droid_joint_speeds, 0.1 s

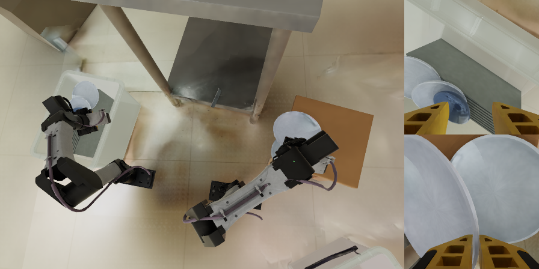R joints -47 64 64 -69 -9 53, 178 -385 397, 36 -15 -92, -92 13 -38, 3. L joints 44 71 47 -45 4 110, 200 413 304, 30 20 -93, -86 -37 -35, 36. Camera 31 -214 1126, 21 17 -96, 17 -98 -14

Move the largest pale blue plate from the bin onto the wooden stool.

[-0.42, 0.35, 0.14, 0.25, -0.19, -0.20, 1.00, 0.30, 0.29, 0.07, 0.25, 0.01, -0.06, 0.61]
